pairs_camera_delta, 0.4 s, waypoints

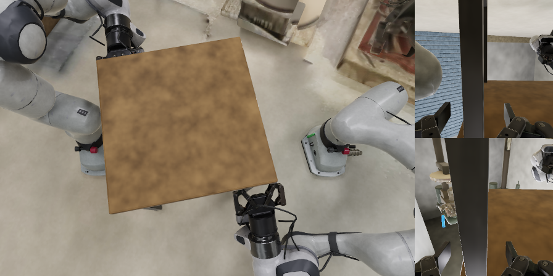R 132 100 748, -17 -98 -12, -98 18 -2, 76. L -263 -172 832, 18 93 -31, 98 -17 4, 75. Camera 1127, 0 -28 -96

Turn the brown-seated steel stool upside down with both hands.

R: position x=+0 y=+0 z=+0 rotation rx=-0.1 ry=-0.2 rz=-0.1 grip=-1 | L: position x=-2 y=+10 z=-3 rotation rx=+1.3 ry=-0.5 rz=-0.3 grip=+1
